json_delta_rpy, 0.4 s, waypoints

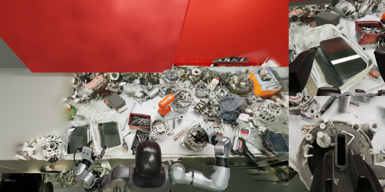R 233 -315 161, 52 37 -77, 58 -81 0, 16. L 154 287 183, 90 -32 -29, -33 -94 4, 82. Camera -81 43 1098, 52 -1 -85, 2 -100 2

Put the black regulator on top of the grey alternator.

{"right": {"position": {"x": 0.2, "y": 0.1, "z": 0.1}, "rotation": {"roll": 0.0, "pitch": -0.1, "yaw": 0.0}, "grip": 0.37}}
